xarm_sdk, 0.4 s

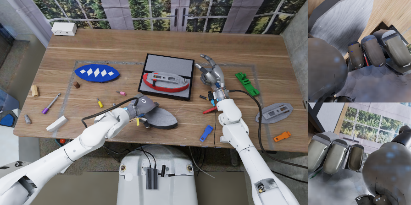R 642 -201 168, 44 89 10, -80 35 49, 95, tips -81 -111 226, -87 -228 224, -31 -144 132, -12 -150 120, 3 -158 114. L 433 28 40, 3 5 -100, 94 -34 1, 95, tips -84 112 221, -87 226 218, -29 146 128, -12 151 121, 5 160 111. Camera 121 -9 855, 42 1 -91, 0 -100 -2
right.set_servo_cartesian([642.2, -201.3, 168.4, 78.9, 60.0, 143.9])
right.set_gripper_position(850)
right.move_thumb(-81.4, -111.0, 225.8)
right.move_index(-87.1, -227.5, 223.6)
right.move_middle(-31.1, -144.4, 131.6)
right.move_ring(-12.2, -150.1, 119.6)
right.move_little(2.7, -158.0, 114.4)
left.set_servo_cartesian([433.3, 28.4, 39.9, 179.4, -3.3, 70.4])
left.set_gripper_position(850)
left.move_thumb(-83.5, 111.7, 220.5)
left.move_index(-86.9, 226.2, 218.4)
left.move_middle(-29.2, 145.9, 128.5)
left.move_ring(-11.5, 151.3, 120.5)
left.move_little(4.6, 160.3, 111.3)

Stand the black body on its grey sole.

left.set_servo_cartesian([432.4, 27.2, 39.9, 179.0, -3.4, 70.0])
left.set_gripper_position(409)
left.move_thumb(-82.1, 115.2, 221.6)
left.move_index(-84.9, 222.5, 219.8)
